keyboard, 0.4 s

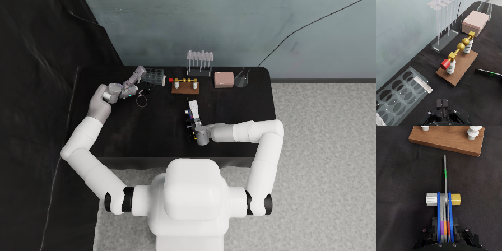R 38 1212 468, -17 74 65, 97 0 25, 24. L -186 1104 619, 64 57 51, 62 0 -78, 2. Camera 1245, 1 94 33, 100 -1 0

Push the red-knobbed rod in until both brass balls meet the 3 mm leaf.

R> a1 f6 w2 x24
